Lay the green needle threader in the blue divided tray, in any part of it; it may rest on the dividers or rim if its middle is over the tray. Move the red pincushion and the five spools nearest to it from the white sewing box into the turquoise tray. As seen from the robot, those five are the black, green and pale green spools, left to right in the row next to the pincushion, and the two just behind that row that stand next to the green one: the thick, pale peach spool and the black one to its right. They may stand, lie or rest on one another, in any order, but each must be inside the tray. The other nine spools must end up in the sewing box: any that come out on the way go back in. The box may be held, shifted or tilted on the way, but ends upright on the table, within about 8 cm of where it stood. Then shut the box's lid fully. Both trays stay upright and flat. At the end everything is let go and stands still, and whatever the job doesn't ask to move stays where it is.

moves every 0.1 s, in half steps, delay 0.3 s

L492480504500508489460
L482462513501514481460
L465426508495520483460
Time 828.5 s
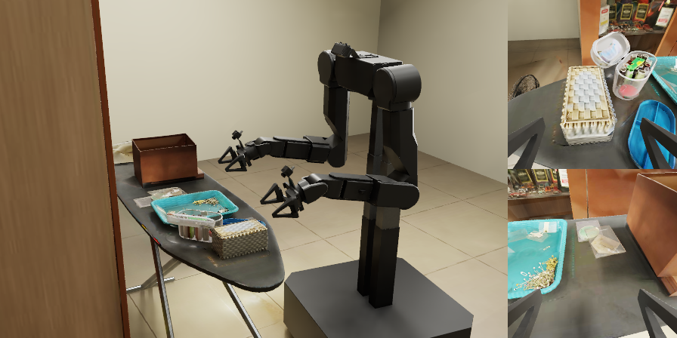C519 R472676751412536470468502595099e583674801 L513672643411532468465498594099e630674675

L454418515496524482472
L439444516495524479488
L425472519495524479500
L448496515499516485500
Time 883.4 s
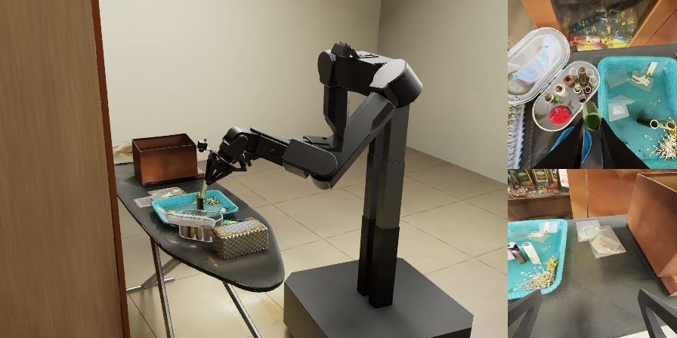C519 R472676751412536470468502595099e583674801 L465661670443580482462494592016e557638647

L505524589504524495500
L504524593504526495500
L504524587503524497500
L501538577501522492500
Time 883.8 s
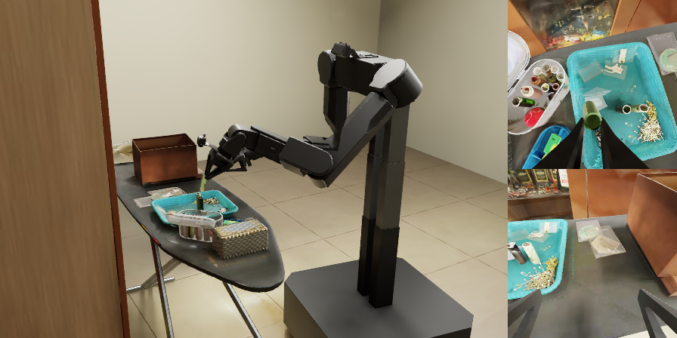C519 R472676751412536470468502595099e583674801 L463662685440580490478496597016e555638652

L501554573500524487500
L500550558500518487500
L499558538500510483500
L497566525501510481500
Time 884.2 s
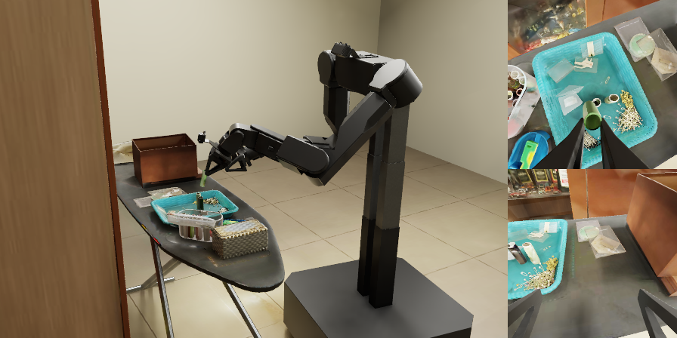C519 R472676751412536470468502595099e583674801 L462665699441580500496497600016e552638656

L496564518499508480500
L496536511500502489500
L495526513501502492500
L497528520501506492500
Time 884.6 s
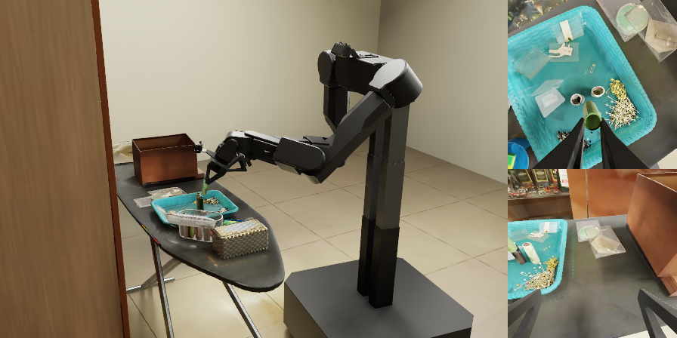C519 R472676751412536470468502595099e583674801 L462676705450586504505498600016e550638661

L496530516502504490500
L498526516501502492500
L497516514
L501514515e489488507
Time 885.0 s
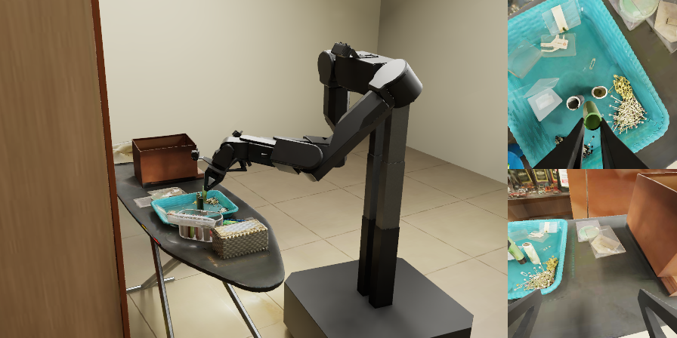C519 R472676751412536470468502595099e583674801 L461682705455589504508499600016e548637663

L501514515e492490505
L500514506
L500518504
L502518505
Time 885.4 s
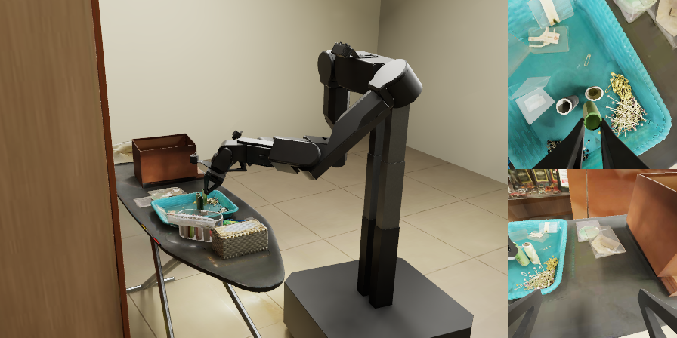C519 R472676751412536470468502595099e583674801 L461685707457590505509498600016e547636664

L504514508
L507512511
L506510513
L505510515
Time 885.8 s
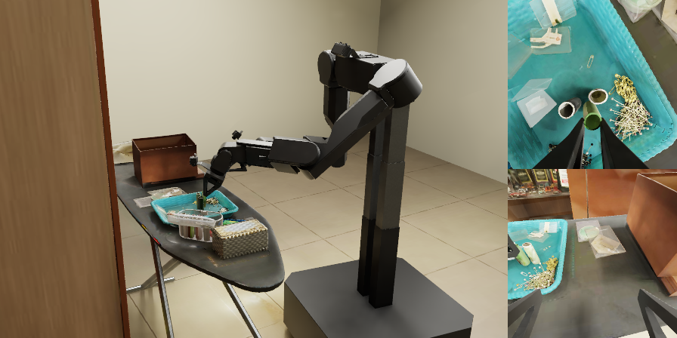C519 R472676751412536470468502595099e583674801 L460687706456590504508500600016e547635664

L505510515
L506510513
L504506512
L505504510
L504506506
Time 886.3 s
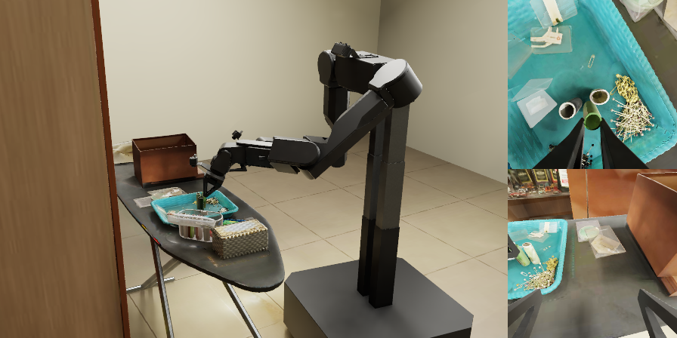C519 R472676751412536470468502595099e583674801 L460687706456590504508500600016e547635665

L505506504
L504506501
L503504503
hold
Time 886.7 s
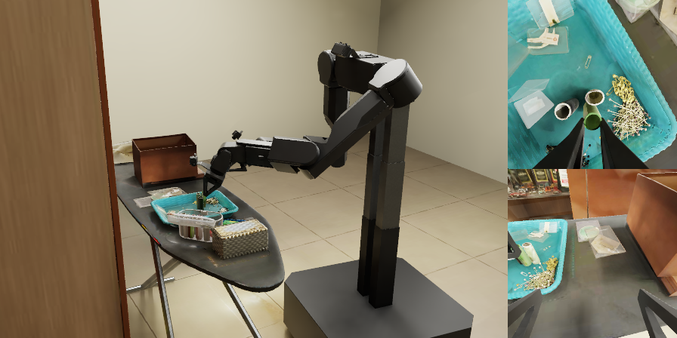C519 R472676751412536470468502595099e583674801 L460687707456590504508499600016e546635665

hold
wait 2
L500500500501500498516
L500500500501500498516
L498500499500500500511
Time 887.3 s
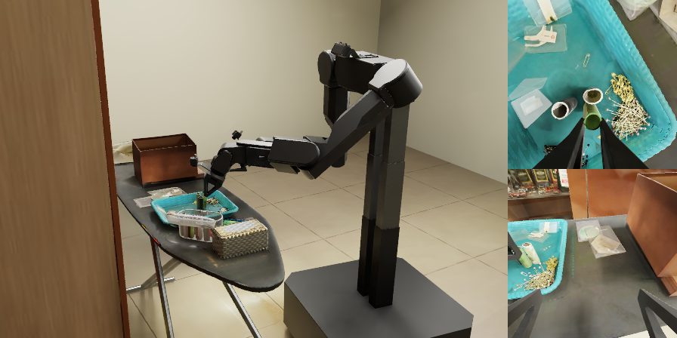C519 R472676751412536470468502595099e583674801 L460688707457590504508499600016e547636665

hold
hold
hold
hold
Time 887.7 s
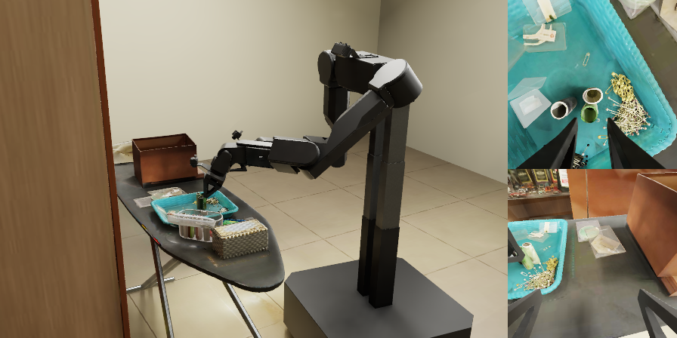C519 R472676751412536470468502595099e583674801 L460688707457590504508499600030e547636665

L501480498501498503500
L503462499502496507500
L503438499502492522500
L505428493503486531500
L512452466504478523495
L513468447501474513495
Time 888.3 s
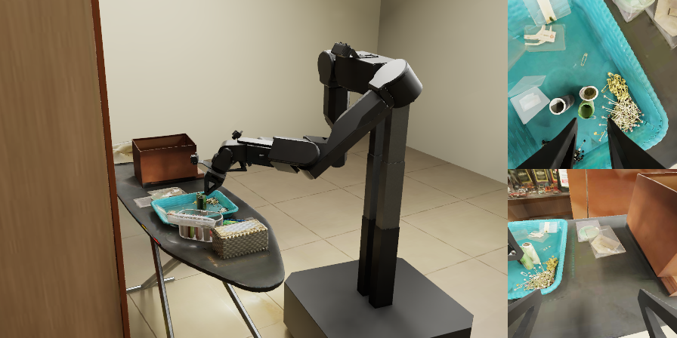C519 R472676751412536470468502595099e583674801 L461684708454589504505498600030e547636665

L508482426500472506495
L506492419500472504500
L507500428499476502500
L511502429500476500500
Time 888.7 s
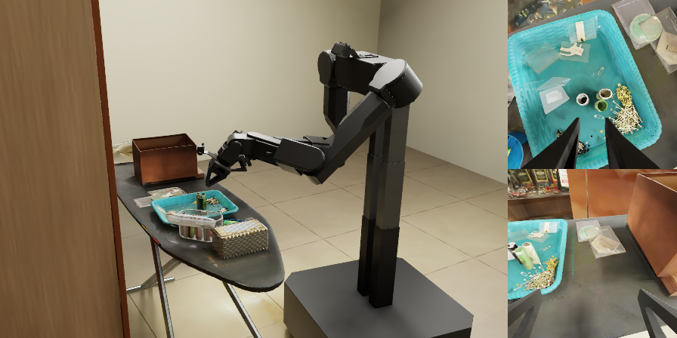C519 R472676751412536470468502595099e583674801 L462676702444583496489497599025e551639661

L509500424499472502500
L507498428499476502500
L508502426497476501500
L509502418497472501500
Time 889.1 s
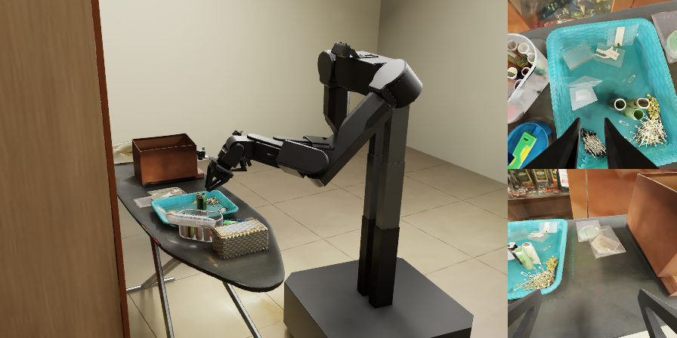C519 R472676751412536470468502595099e583674801 L463675689445582486471496596024e553640658

L509506424498476499500
L510506416496474499500
L510504410498470499500
L506500419498474499500
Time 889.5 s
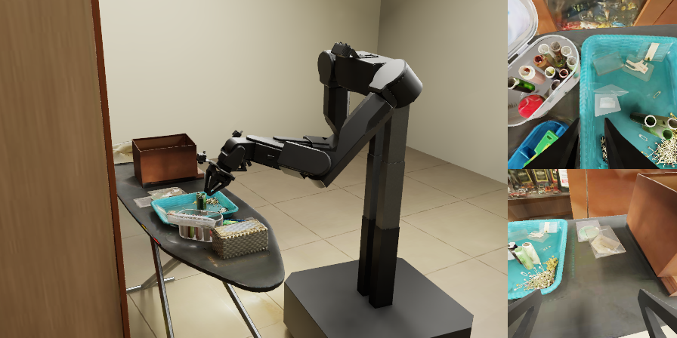C519 R472676751412536470468502595099e583674801 L464675677447582478456496590024e554640655

L505500417496474499500
L504498420496474500500
L501492422497474503500
L497486444497484503500
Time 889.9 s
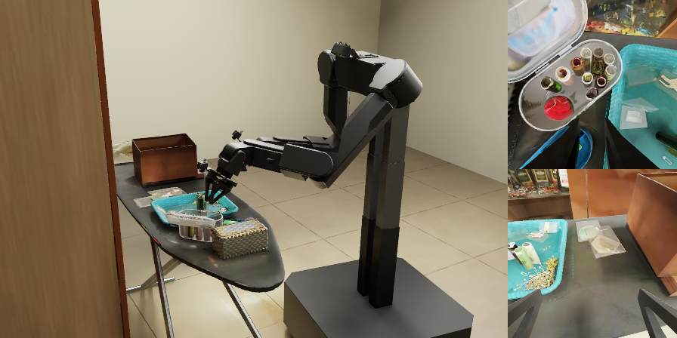C519 R472676751412536470468502595099e583674801 L466677665454583470441496581024e555640653

L494494457496490500500
L493502461496490500500
L496506464498490499500
L495504473501492498500
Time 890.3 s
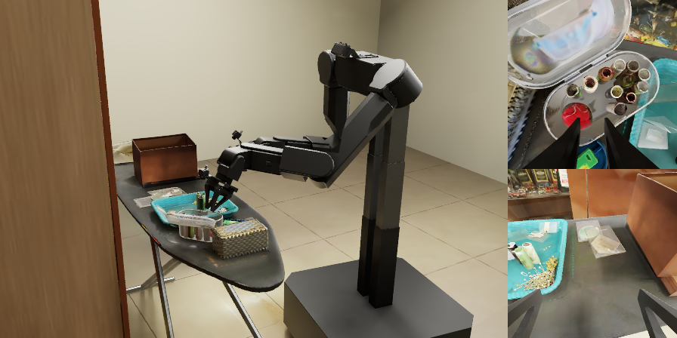C519 R472676751412536470468502595099e583674801 L468679656458584464432497573024e556640652

L494500483
L490498486
L490498488499498502500
L493502489500496500500
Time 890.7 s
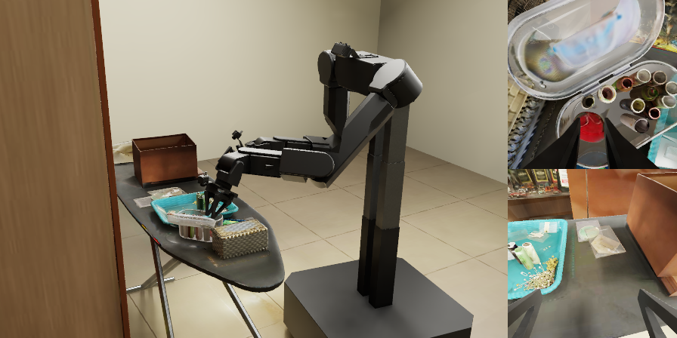C519 R472676751412536470468502595099e583674801 L468683650462584461428500569024e556640652

L493502491
L492496493
L494492493
L493488495
